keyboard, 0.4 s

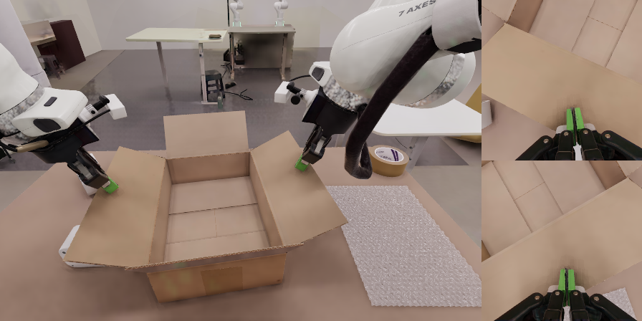R 134 334 454, -32 94 12, 35 0 94, 0. L -273 334 385, 26 94 22, 64 0 -77, 1. Camera 501, -1 58 81, 100 1 0

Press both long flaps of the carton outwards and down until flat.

R> d12 f37 w1 L> a10 f50 s2 x1
